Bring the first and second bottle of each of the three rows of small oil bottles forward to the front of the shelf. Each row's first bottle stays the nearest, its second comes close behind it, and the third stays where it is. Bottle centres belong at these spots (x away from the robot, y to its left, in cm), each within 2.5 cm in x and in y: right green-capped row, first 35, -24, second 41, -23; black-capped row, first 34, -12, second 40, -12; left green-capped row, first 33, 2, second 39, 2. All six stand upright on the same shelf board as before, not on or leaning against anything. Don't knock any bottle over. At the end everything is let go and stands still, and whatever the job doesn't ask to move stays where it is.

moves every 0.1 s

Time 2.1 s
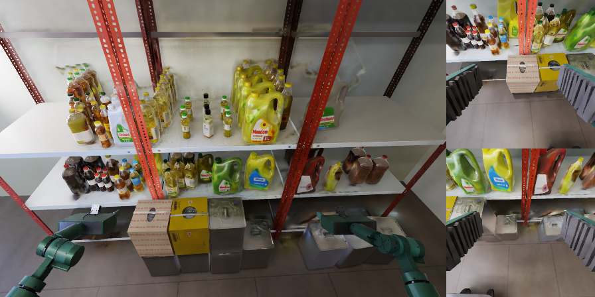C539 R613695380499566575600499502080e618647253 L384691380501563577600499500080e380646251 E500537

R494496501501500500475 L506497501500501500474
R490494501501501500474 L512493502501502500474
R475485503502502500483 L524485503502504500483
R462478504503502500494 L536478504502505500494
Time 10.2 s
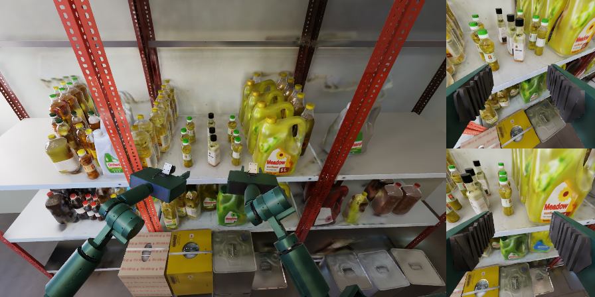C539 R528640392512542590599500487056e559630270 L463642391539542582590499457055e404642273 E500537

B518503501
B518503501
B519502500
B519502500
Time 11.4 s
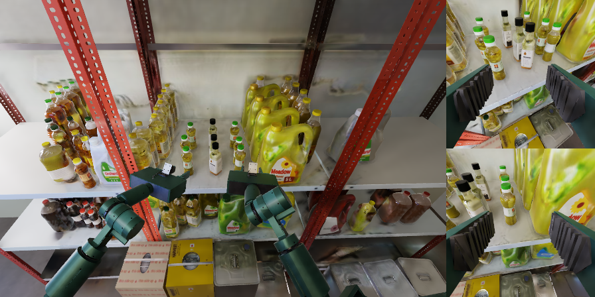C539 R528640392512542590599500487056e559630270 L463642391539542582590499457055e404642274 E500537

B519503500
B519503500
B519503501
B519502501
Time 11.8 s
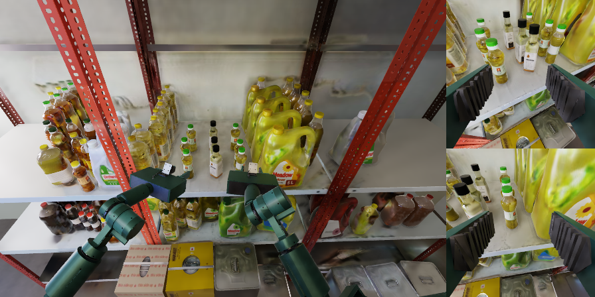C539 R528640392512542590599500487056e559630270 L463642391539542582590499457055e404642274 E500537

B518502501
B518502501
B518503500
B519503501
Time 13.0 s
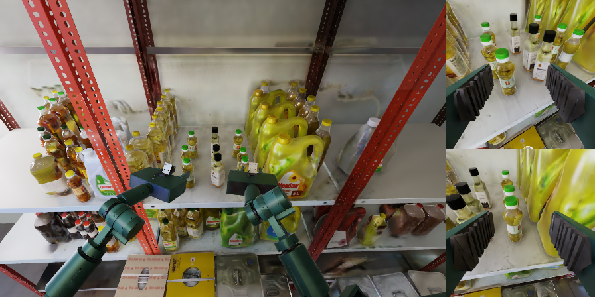C539 R528640392512542590599500487056e559630270 L463642391539542582590499457055e404642274 E500537

B518502501
B519502501
B519502501
B519503501
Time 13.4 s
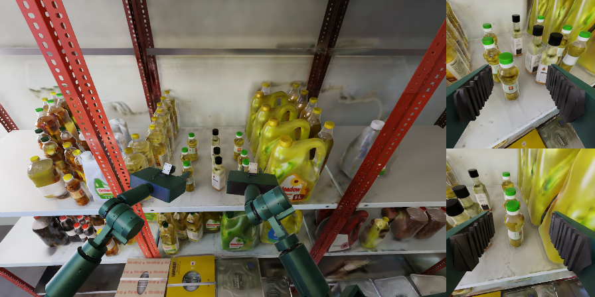C539 R528640392512542590599500487056e559630270 L463642391539542582590499457055e404642273 E500537

B519503500
B518503501
B518503501
B518503501
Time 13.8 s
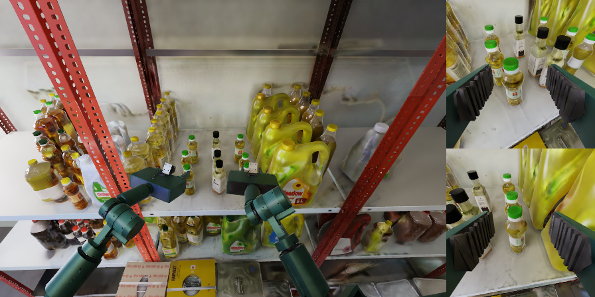C539 R528640392512542590599500487056e559630270 L463642391539542582590499457055e404642274 E500537

B519503501
B519503501
B514502500
B509502500
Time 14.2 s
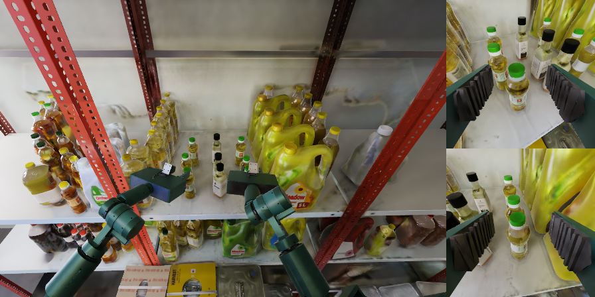C539 R528640392512542590599500487056e559630270 L463642391539542582590499457055e404642274 E500537

hold
hold
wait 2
R500506506498501500500 L502505506497500502500
R500512513495501500500 L504510512495499503500
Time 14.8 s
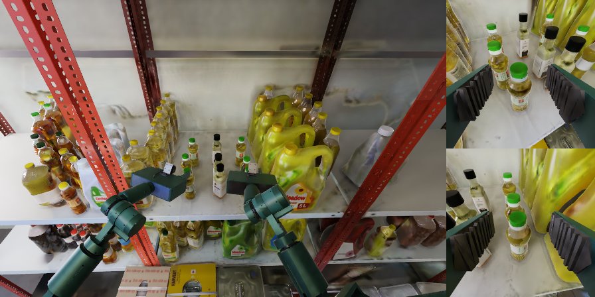C539 R528643393513544589599500486056e559629273 L463644393538545581591500458055e405641277 E500537

R500518524492500501500e510493537 L508515520494499503500
R501523531491500501500e514489548 L511519526492500504500e505484535
R504515524495500500487 L508512519494500503487e500487529
R502507514498500501487 L504506512498499501487
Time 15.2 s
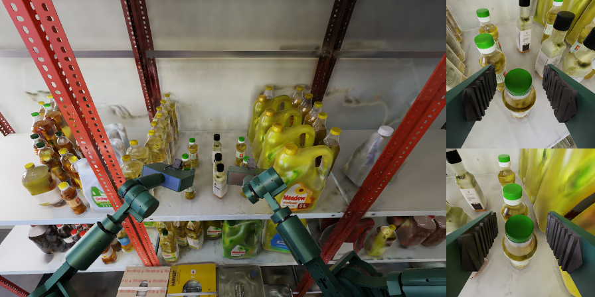C539 R528650403512553584599499486047e562625286 L467650401535554577591500458046e407636287 E500537

R501503507499500501472e508497514 L502503505499500500472
R501501502499500500475e508500509 L501500501499500500476
R501500501500500499485 L500500501500500500485
R500500500500500500492 L500500500501500500491
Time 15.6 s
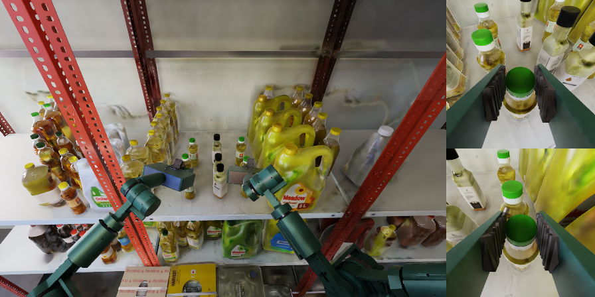C539 R528651405512554583599500486029e563625289 L467651402535555576591499459028e407635288 E500537

R499500500500500500492 L500500500500500500492
R500500500500500500492 L500500500500500500492
R500495499 L500495499
R500490498 L501491498
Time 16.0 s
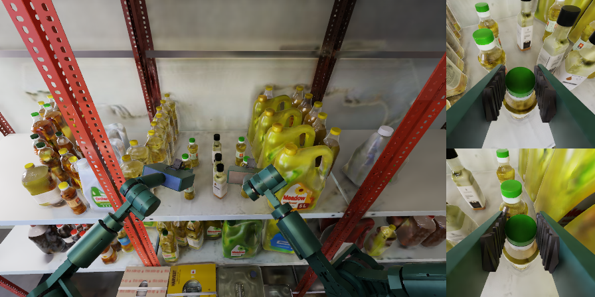C539 R529651404512554583599499486029e564625289 L467650401535555576591499459028e407635288 E500537

R500489497e510500511 L501489498
R500488498e514499514 L500488498e493497508
R501493500 L500493499e492498507
R500498501 L500498500
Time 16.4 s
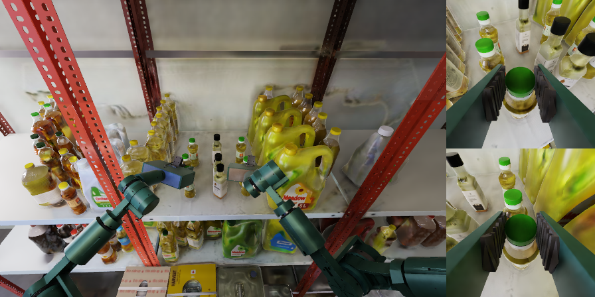C539 R528647403512555583599500486029e566625292 L468647400535555576591499458028e406635290 E500537

hold
hold
hold
R500499494 L499499495
R501499488 L498499489
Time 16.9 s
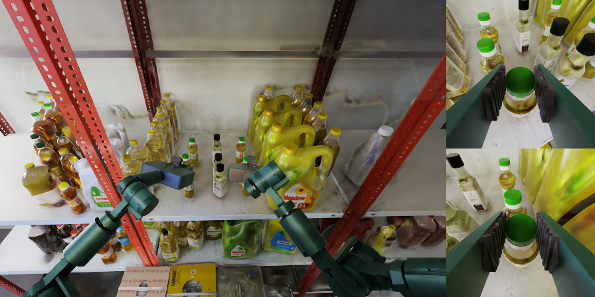C539 R529646402512554583599500486029e567626291 L467646399535555576591499459028e405636288 E500537

R501500475 L496500476
R502501464e516515488 L494501465
R501508469e519513493 L494508469
R502513478 L496514478e487509483
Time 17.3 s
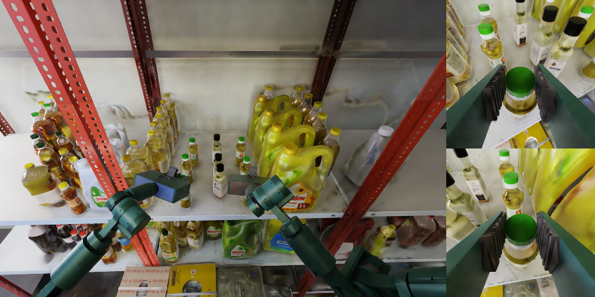C539 R528648390512554583599500486029e571630287 L465647388535555576591500459028e403640280 E500537

R501512488 L498512488e489505492
R500509496 L499509496
R500504500500500500526e509499509 L500505500500500500526
R500502500500500500526e510498512 L500502500500500500526
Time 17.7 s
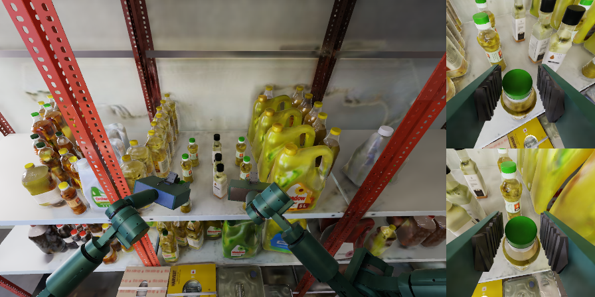C539 R529651387512554583599500486042e574632286 L465650385535554576591500458042e400641278 E500537

R501501501500500499518 L500501500500500500518
R501501500500500500507 L499501500500500500506
hold
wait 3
R500495501 L500495502
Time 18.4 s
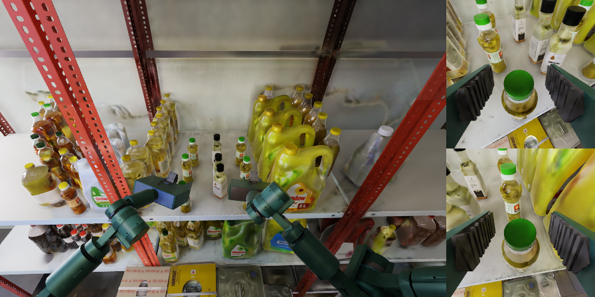C539 R529651388512554583599500486054e575632288 L465650385535554576591500458054e400641278 E500537

R500490503 L500489504
R499484510499500500500 L499482515498497501500
R498479517497500500500 L498478524497494501500
R497484528496500501500e496477532 L496485537497492501500
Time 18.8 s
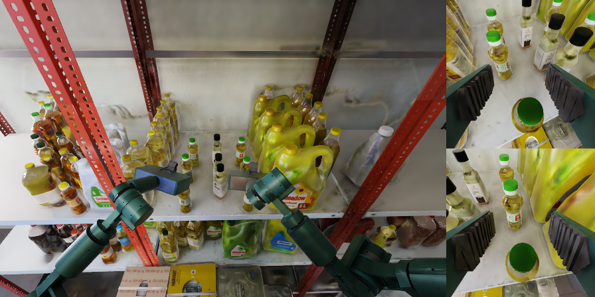C539 R528644393511556582599499487054e573627294 L464643393530557577593500464054e405636288 E500537

R495493536495500501500e497473536 L494495547495490501500
R497497538495500501500 L494498546495490501500
R496499535496500501500 L495500542496490502500e512471535
R497500524497500501500 L497499530497492501500e507477526
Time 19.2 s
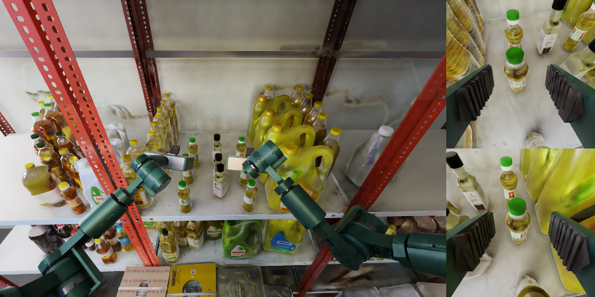C539 R527644408511562578599499486054e570616306 L461644411517564575598499479054e411625302 E500537

R498500515498500501500 L498498518498495501500
R499500507 L499499508
R499499502e503497505 L500499502
Re504498504
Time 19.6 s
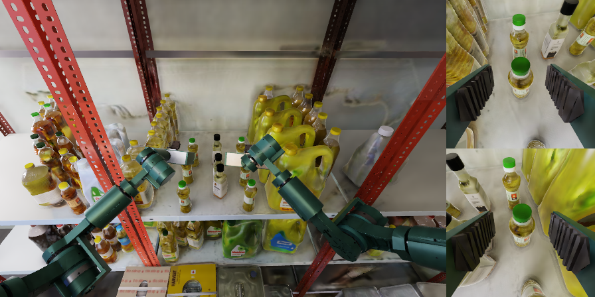C539 R526644410510563577599500486054e569613308 L460644415514565575598500482054e413622305 E500537

hold
hold
hold
R502504505 L501504505
R503509510 L502509510
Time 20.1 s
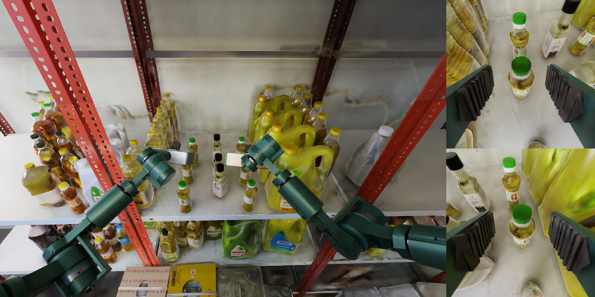C539 R526645412510563577599500487054e570612309 L460645416513565575598500482054e413621306 E500537

R503514517 L503514516
R504518521499499500500 L505517520501501500500
R503513516499499500488 L504512515501501500488
R502507510500500500488 L502507509500500500488
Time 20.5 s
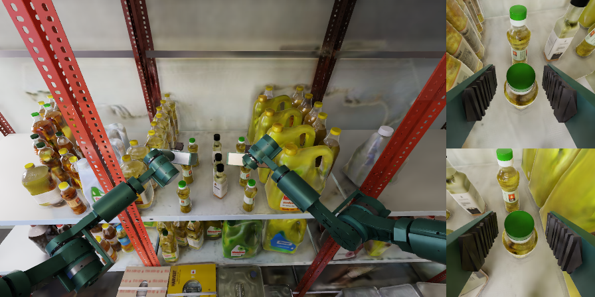C539 R528651419510564576599499488046e570609312 L462651423514564575598500482046e414618308 E500537

R501502505501500500472 L501503504500500500472e496496505
R500500501500500500476 L500500501500500500476e495498503
R500501500500500500485e503497504 L499500501500500500485
R500500500500500500492 L500500500500500500491
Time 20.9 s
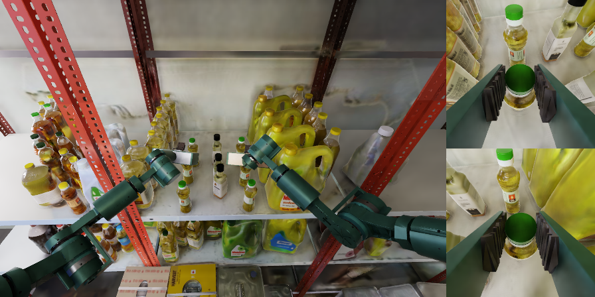C539 R528652420510564576599500487028e570608313 L463651423515564575598500481028e414617309 E500537

R500499500500500500492 L500500500500500500492
R500500500500500500492 L500500500500500500492
R501496499 L500495499
R500490498 L500491498
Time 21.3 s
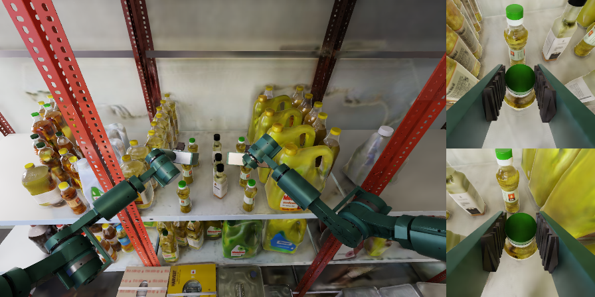C539 R528651419510565576599500487028e570608313 L463650422514565575598500481028e414617309 E500537

R500489498 L500488498
R500489498 L500488498
R500493499 L500493499
R500498500
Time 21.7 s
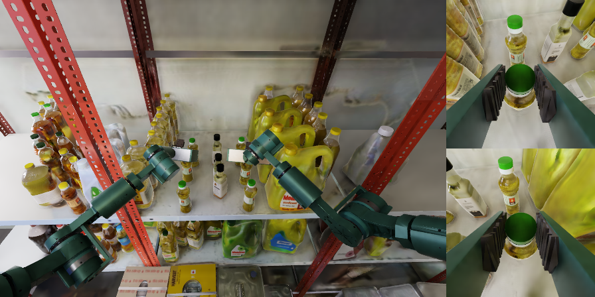C539 R528647418510565576599500487028e571608313 L463647422515565575598500481028e414617310 E500537

hold
hold
hold
R499500494 L501500493
R499500489 L502500485
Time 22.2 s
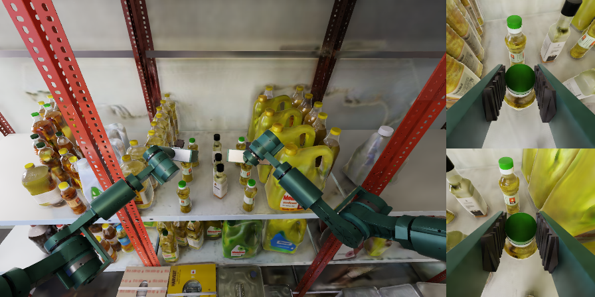C539 R528647417510564576599500487028e571609312 L463646420515565575598500481028e413619308 E500537

R498501477 L504501469
R498501466 L506500455
R499508471 L504508460
R499515479 L503514468
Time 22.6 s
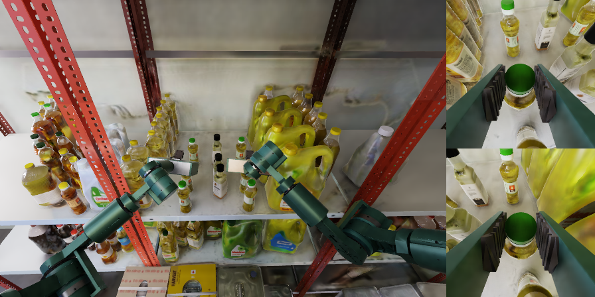C539 R527648405510564576599500487028e573616307 L464648404514565575598500482028e412626300 E500537

R500512489 L502513482e491509491
R500509496 L501511494e490503500
R500505499500500500527 L500506500500500500526
R500502500500500500527e505497505 L500503500500500500526
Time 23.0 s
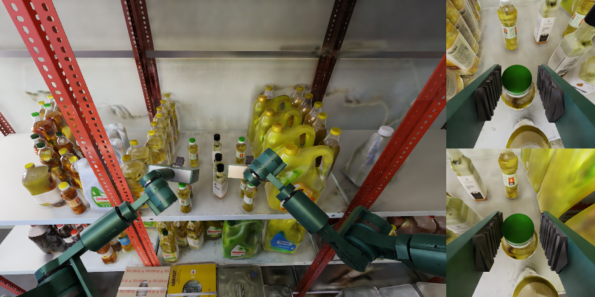C539 R527651404510564576599500487042e574618306 L465651401514565575598500481042e409629298 E500537

R499501500500500500518e505497505 L500501500500500500518
R500501500500500500507 L500501500500500500507
hold
hold
R500493499 L499495497
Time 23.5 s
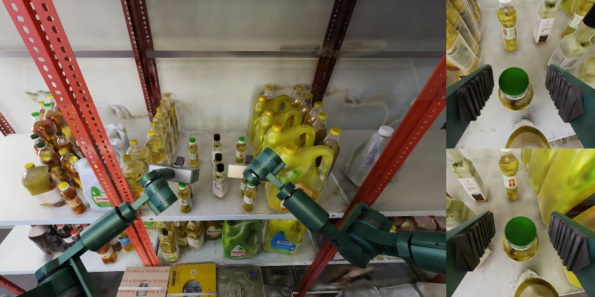C539 R527651404510564576599500487054e575618307 L465650401515564575598499481054e409629298 E500537

R500486499 L499489495
R495478498500494500500 L496479487
R489473496500488500500 L494470480
R476483492500484500500 L488473468
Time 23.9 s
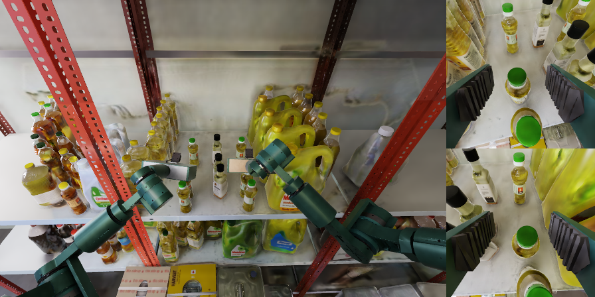C539 R523641402500564577600500500054e578617309 L463640394515564575598500481054e409629297 E500537

R463494489500480500500 L482477458
R457500487500479500500 L481484459e486510489
R455504486500480500500 L482490464e486509489
R467503490500485501500 L487495475
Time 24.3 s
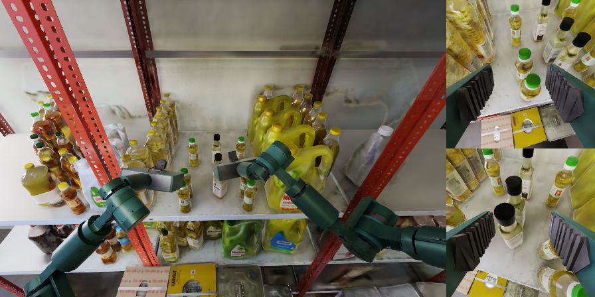C539 R505641396478564574596499530054e580617310 L456633378515564575598499481054e405633292 E500537

R481502494500490501500 L493497485
R492501497500495500500 L496499493
hold
hold
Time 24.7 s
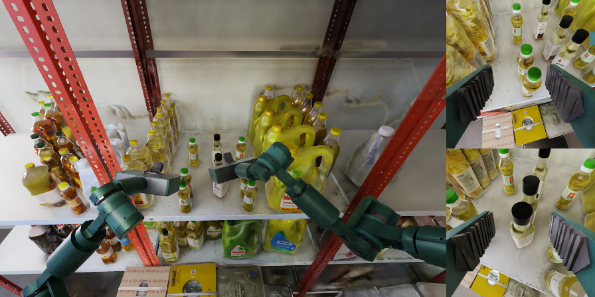C539 R502641395473564572593500536054e580617310 L455632375515564575598499481054e404634291 E500537

hold
R499505505
R497510510
R494515516
R493518521
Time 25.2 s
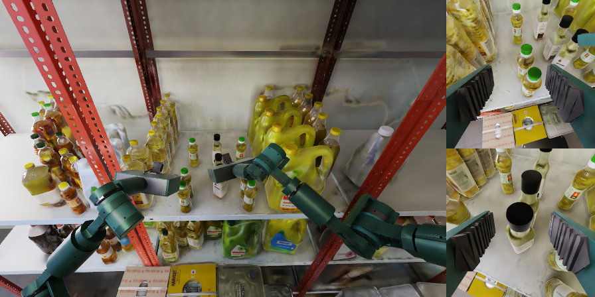C539 R501646400473564572593499536054e579616311 L455632375515564575598499481054e404634291 E500537

R494513515500500501488
R496506508500500501488
R498503504500500500472
R499501501500500500476
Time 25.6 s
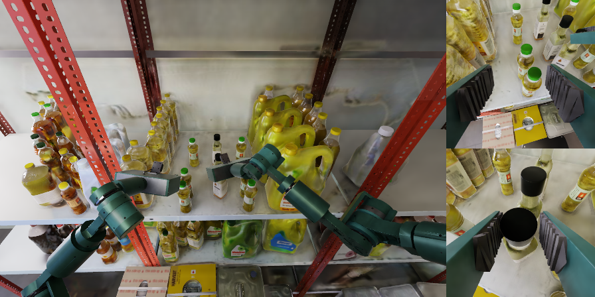C539 R499650404472564572593500536035e577614311 L455632375515564575598499481054e404634291 E500537

R500500500500500500485
R500500500500500500490
R500500500500500500490
R500500500500500500490
R500495499
R500490498
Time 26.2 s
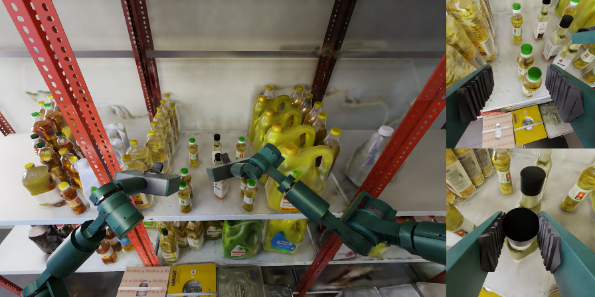C539 R499650404473564572593499536030e577614311 L455632375515564575598499481054e404634291 E500537

R500488498
R500488498
R499493499
hold
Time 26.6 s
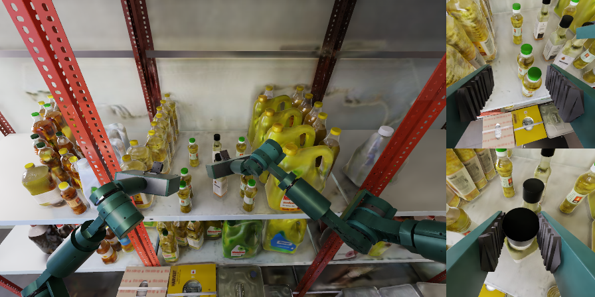C539 R499645403472564572593500536030e577613312 L455632375515564575598499481054e404634291 E500537

hold
hold
R500500494
R500500487
R499500473
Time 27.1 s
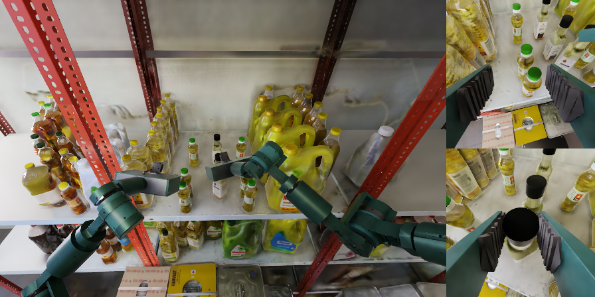C539 R499645399472564572593500536030e578615310 L455632375515564575598499481054e404634291 E500537

R498500462
R498507467
R499513475
R500513486
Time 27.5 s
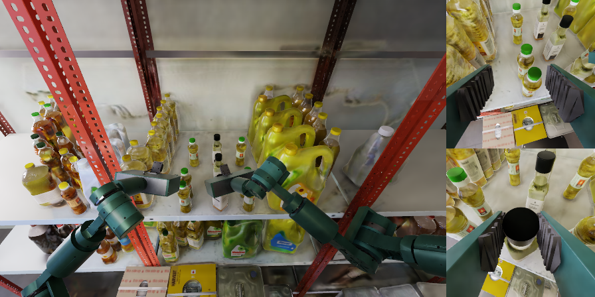C539 R499648386473564572593500536030e580621305 L455632375515564575598499481054e404634291 E500537

R500509496
R500504499500500500525
R500502499500500500525
R500501500500500500517
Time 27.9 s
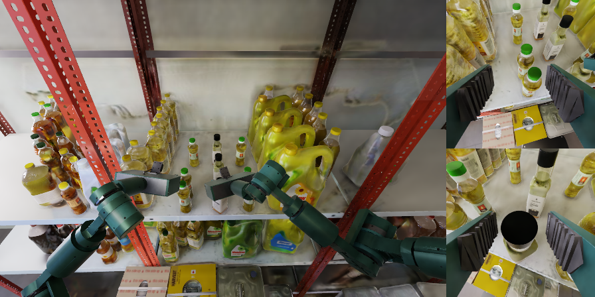C539 R499649386472564572593500536052e580622304 L455632375515564575598499481054e404634291 E500537

R499501500500500500505
hold
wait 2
R500494500
R500488501
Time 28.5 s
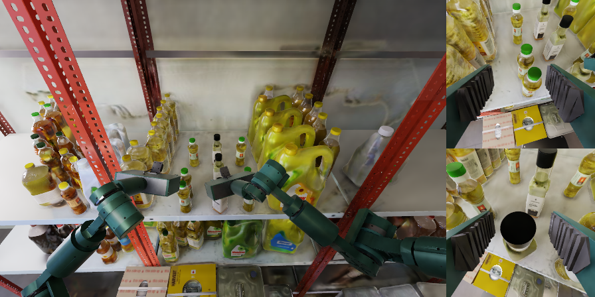C539 R499648386473564572593499536055e580622305 L455632375515564575598499481054e404634291 E500537

R500481508
R501476514
R502485528
R503496541
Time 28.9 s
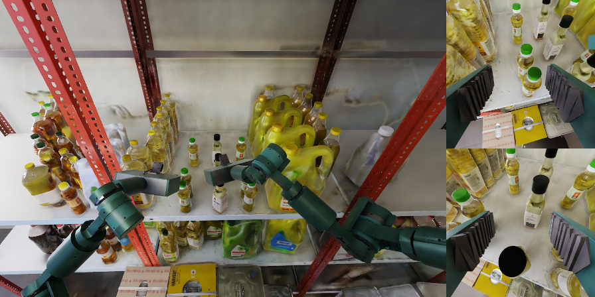C539 R498641392472564572593500537055e578617309 L455632375515564575598499481054e404634291 E500537

R504501544
R504502543
R503502531
R501500518
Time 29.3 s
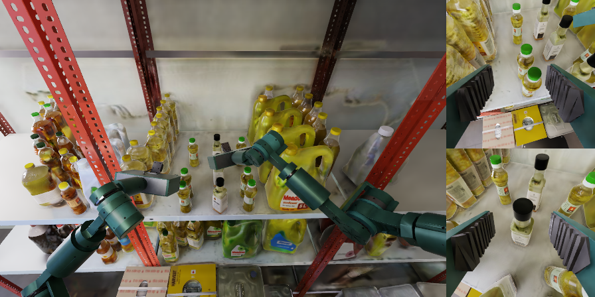C539 R500642410472564572593500536055e576609315 L455632375515564575598499481054e404634291 E500537

R500500508
hold
hold
hold
R497505505
